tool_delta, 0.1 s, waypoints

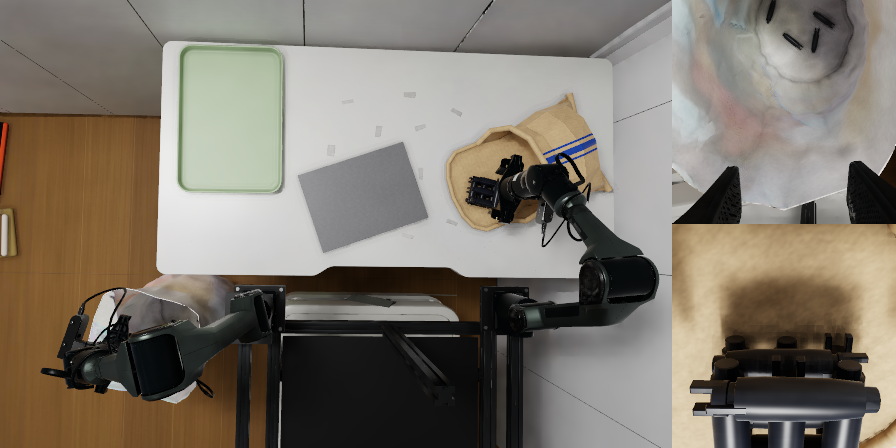R 473 1060 118, 0 100 -1, -21 -1 -98, 99. L -431 1036 -251, -10 99 -11, 25 13 96, 43. Camera 1116, 6 100 4, 100 -6 0

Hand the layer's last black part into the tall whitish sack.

R500500500499500499460 L500507497500500500501
